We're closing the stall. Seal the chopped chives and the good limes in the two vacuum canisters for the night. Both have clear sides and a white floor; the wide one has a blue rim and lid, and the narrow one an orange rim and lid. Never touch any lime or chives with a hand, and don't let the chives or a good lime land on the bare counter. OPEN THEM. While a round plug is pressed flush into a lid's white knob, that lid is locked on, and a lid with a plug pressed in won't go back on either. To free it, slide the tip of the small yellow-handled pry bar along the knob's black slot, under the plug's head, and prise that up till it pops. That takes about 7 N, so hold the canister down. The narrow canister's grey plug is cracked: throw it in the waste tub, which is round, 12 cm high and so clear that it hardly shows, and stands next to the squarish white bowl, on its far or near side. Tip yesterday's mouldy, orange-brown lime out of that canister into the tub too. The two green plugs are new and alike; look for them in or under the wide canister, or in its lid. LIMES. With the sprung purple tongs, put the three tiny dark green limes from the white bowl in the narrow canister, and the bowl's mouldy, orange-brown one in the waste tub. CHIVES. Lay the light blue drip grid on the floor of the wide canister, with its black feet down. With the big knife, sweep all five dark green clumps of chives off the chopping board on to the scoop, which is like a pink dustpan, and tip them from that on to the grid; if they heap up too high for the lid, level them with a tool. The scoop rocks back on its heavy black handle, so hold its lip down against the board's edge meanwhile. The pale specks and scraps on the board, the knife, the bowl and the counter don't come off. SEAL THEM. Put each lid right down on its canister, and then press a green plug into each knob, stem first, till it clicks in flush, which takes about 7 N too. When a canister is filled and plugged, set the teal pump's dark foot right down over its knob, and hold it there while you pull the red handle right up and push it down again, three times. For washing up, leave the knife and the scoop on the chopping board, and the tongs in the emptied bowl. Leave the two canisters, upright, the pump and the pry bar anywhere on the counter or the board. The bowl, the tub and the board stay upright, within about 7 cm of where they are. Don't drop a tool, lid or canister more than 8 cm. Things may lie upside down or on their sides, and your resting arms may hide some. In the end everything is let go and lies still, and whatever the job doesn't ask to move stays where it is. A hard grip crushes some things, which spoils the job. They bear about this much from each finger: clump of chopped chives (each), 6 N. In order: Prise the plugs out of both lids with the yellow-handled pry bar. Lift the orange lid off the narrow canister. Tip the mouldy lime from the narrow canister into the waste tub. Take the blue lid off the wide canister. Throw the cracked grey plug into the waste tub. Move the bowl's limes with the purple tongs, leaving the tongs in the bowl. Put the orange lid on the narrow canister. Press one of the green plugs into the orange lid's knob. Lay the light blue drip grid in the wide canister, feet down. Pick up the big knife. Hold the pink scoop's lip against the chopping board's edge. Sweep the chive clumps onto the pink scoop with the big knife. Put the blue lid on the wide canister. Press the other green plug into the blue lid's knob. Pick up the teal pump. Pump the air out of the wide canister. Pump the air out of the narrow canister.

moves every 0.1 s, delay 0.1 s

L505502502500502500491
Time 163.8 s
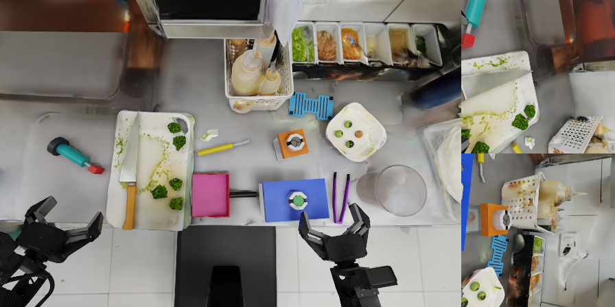C582 R560635240487528595599497515106e569590107 L420635242525559577595499470107e417598117

L510504505500504500491
L513505507500505500493
L513505507501505500500e478494507
L512505507501505500500e477492507
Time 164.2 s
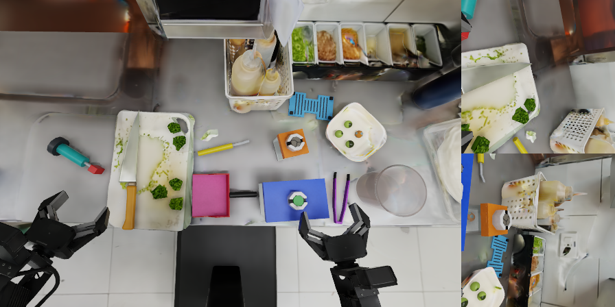C582 R560635240487528595599497515106e569590107 L424637244529558576594499465098e414598119

L513509504499506500500
L513507505499505500500
L509504505500504500500
L509504505500504500491
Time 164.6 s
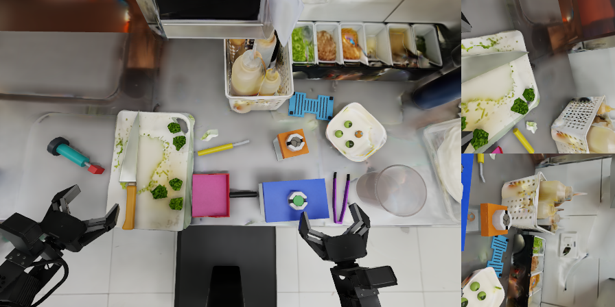C582 R560635240487528595599497515106e569590107 L429639246534559573591499459098e407597122

L511505506500504500491
L513505507501505500493
L512505507501505500500e486501511
L513505506500505500500e485501512
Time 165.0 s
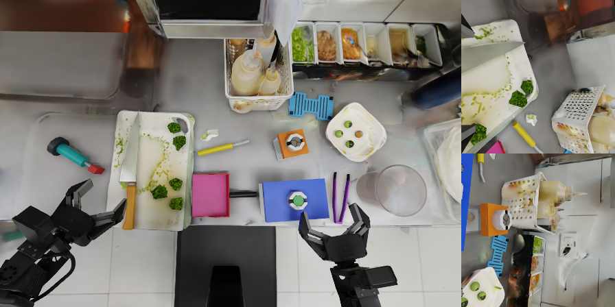C582 R560635240487528595599497515106e569590107 L434641248539558572588499453089e404599125

L513505506500505500500
L513505507500505500500
L510504506500504500500
L510504506500504500491
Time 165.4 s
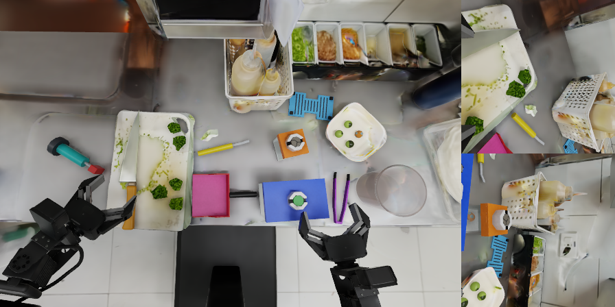C582 R560635240487528595599497515106e569590107 L439643250544558568585498447089e399600130

L511505507500505500491
L512505507501505500493
L512505507501505500500
L513506507500505500500
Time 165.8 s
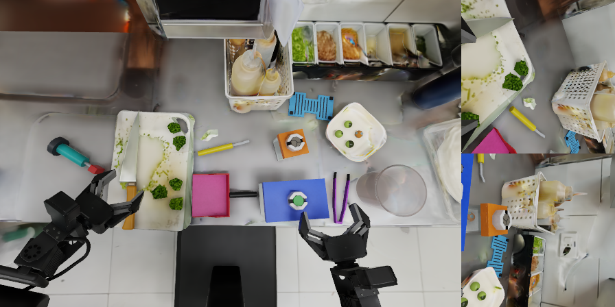C582 R560635240487528595599497515106e569590107 L444646253548558566581498442081e396601135

L513505508500505501500
L512504507501505501500
L509503506501504500500
L510504505500504500491
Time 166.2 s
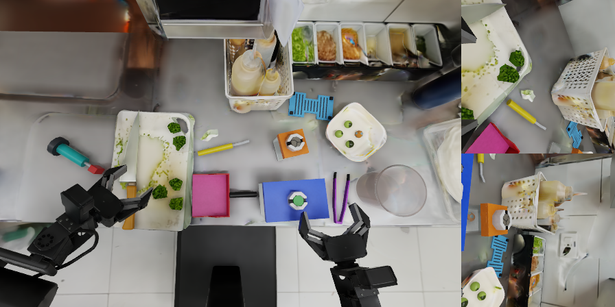C582 R560635240487528595599497515106e569590107 L449648255552558562577499437081e394603141

L512504506500505500491
L512505507500505500494
L512505508501505500500
L512504508501505500500
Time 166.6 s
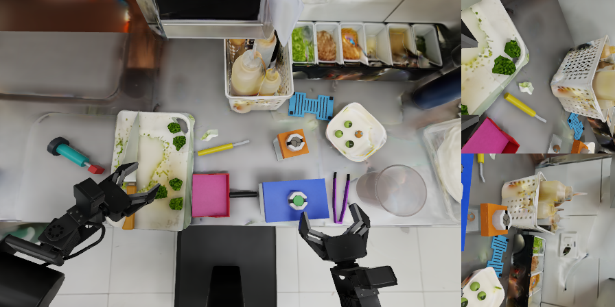C582 R560635240487528595599497515106e569590107 L453650257556558559573499432073e392605146

L512505507501505500500
L512505507501505500500
L508502505500503500500
L508502506500503500491
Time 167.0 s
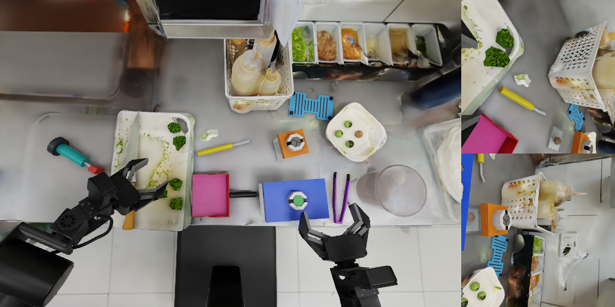C582 R560635240487528595599497515106e569590107 L458652259560558555568499427073e391607152

L511504506500504500491
L512505507501505500494
L512504507501505500500
L512504507500505500500
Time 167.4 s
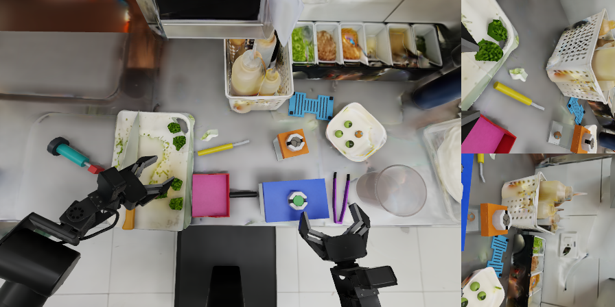C582 R560635240487528595599497515106e569590107 L462654261563558552564499423065e391609157

L512504508500505500500
L512505508501505501500
L512504508501505501490
L513504507501505500490
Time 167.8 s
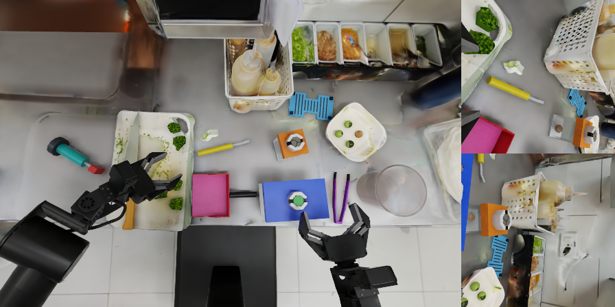C582 R560635240487528595599497515106e569590107 L467656263566558547558499419063e391611163

L512504508501505500493
L512504508500505500500
L513503509501505500500
L513504508501505500500
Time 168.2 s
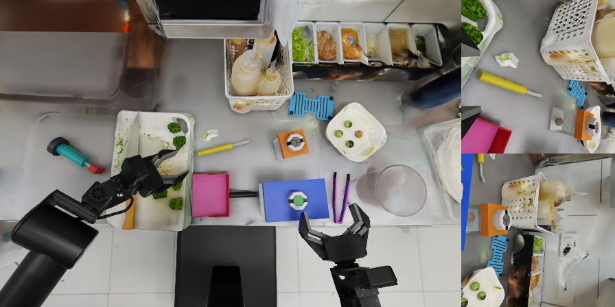C582 R560635240487528595599497515106e569590107 L472658265569558542552499415055e392613169

L513504507500505499500
L510503507500503499500
L510503507501503500491
L512504506501505500491
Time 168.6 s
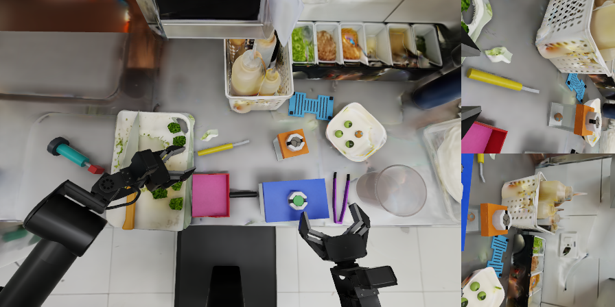C582 R560635240487528595599497515106e569590107 L477660267572558538547499412054e394615174

L513504507501505500494
L512504508501504500500
L513503508500505500500
L513504508500505500500
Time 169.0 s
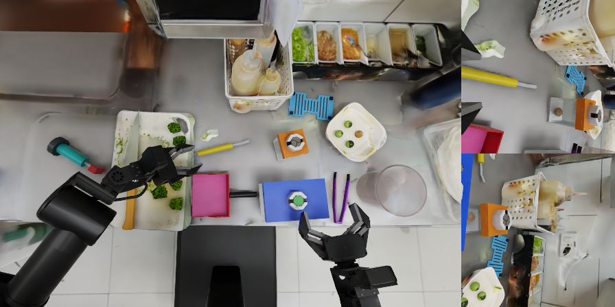C582 R560635240487528595599497515106e569590107 L482663269574558533541499409047e396617179

L513503509501505500500
L512503507501504500500
L510502506501503500490
L509503505500503499490
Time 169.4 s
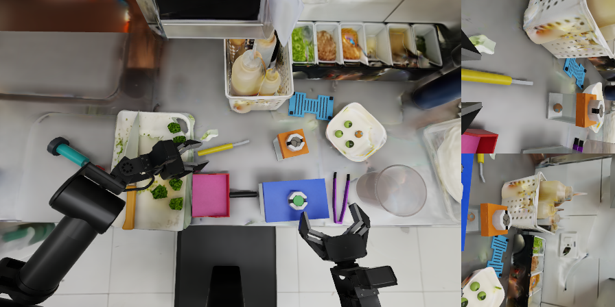C582 R560635240487528595599497515106e569590107 L486665272576558528535500406046e399619184

L509503505500503499494
L508502505500503500500
L507501504501503500500
L506501505501502500500
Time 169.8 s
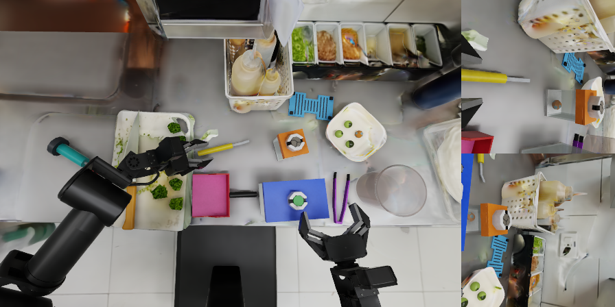C582 R560635240487528595599497515106e569590107 L490666273578558525531499405038e401620188

L506502504500502500500
L506501503
L505501503500502500500
L505501503
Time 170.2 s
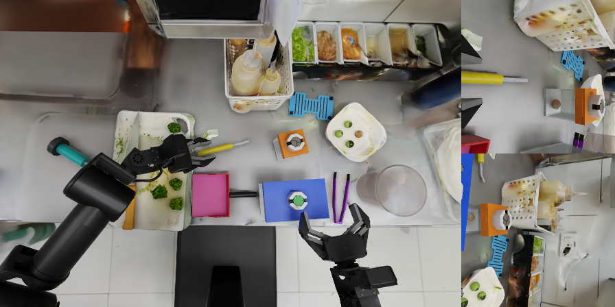C582 R560635240487528595599497515106e569590107 L492667274578558523528499404038e403621190

L505501504501502500500
L505501502
L504501502500502500500
L505501503
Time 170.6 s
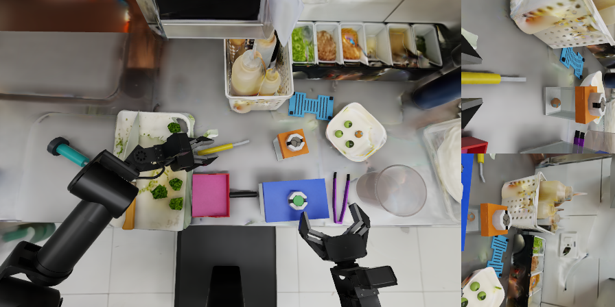C582 R560635240487528595599497515106e569590107 L493668275579558521526500403038e404621192

L505501504501501500500
L505501503501502500500
L504501502
L504500503500502500500
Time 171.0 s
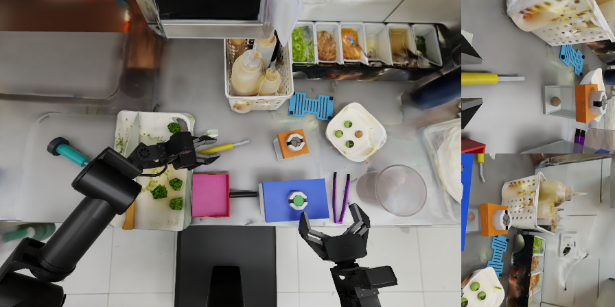C582 R560635240487528595599497515106e569590107 L495668275579558520524500403038e405621193

L503500502
L502500502
hold
hold
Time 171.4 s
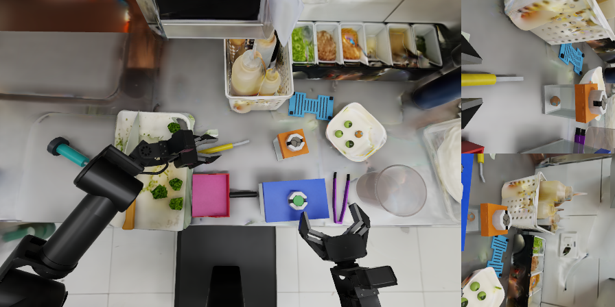C582 R560635240487528595599497515106e569590107 L496668276580558518522500403038e406621195

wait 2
Le490492507
Le481483515
L496500501e478477520
L497500501e479475522
L497501501e479472524
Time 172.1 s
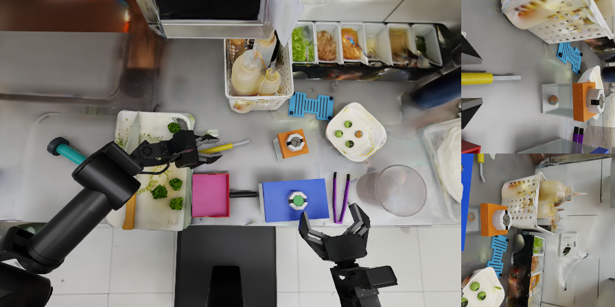C582 R560635240487528595599497515106e569590107 L497668276580557518522500402038e401616200

L496502501e479468526
L494502502e480465528
L492502502e482463528
L491503503499497501500e485462529
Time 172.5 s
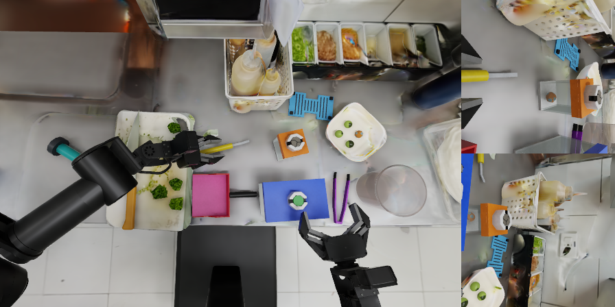C582 R560635240487528595599497515106e569590107 L498668275581557517520500402038e396607208

L491503503499497501500e488460530
L491503503499497501500e491460531
L491503503499497501500
L488503505499496501500
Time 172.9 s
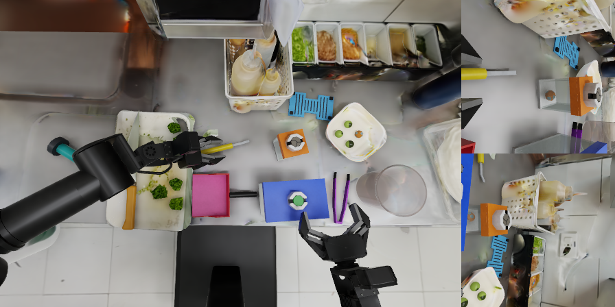C582 R560635240487528595599497515106e569590107 L499667275581557516519501402038e394600215

L488503504499496500500e494477514
L490504503499496500500e494478514
L487504505499496501500
L486504506499495501500
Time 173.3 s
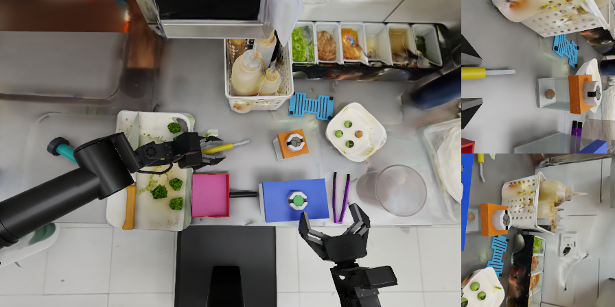C582 R560635240487528595599497515106e569590107 L499667275581557516518501402038e394597218

L487504505498495501500
L491503502499497501500
L494504499
L497504498
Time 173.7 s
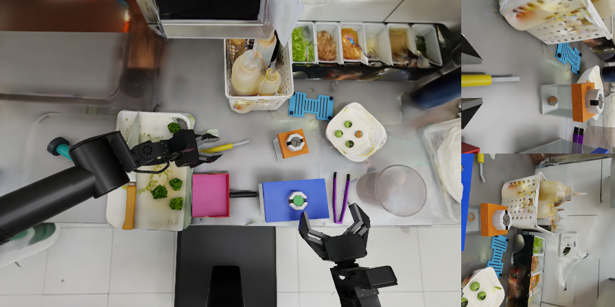C582 R560635240487528595599497515106e569590107 L496668276580557518522501402038e393595219

L499502499
hold
hold
hold
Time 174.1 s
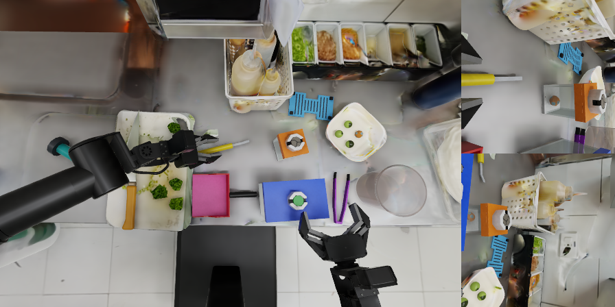C582 R560635240487528595599497515106e570590107 L496668276580558518522500402038e393594219

R501501499495497500460 L503504503
R502503499491494500460 L507507505
R503499500494496499460e535492506 L508506502
R503504500496498499460e536493508 L508505500
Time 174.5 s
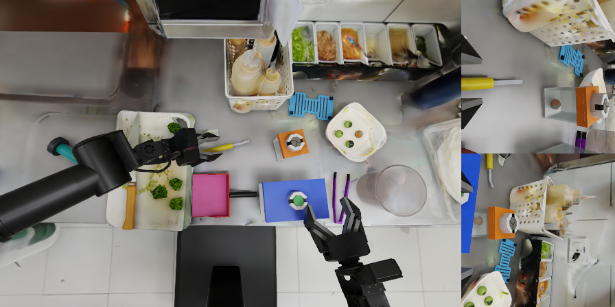C582 R560636240483535592598499519072e573590107 L497670278579558519523501403038e394595220

R499510498496496499460 L507506500
R500511499496497499460 L507506499
R501510500497498500463e516500507 L506506499
R501508501498498500476e517499507 L506505499
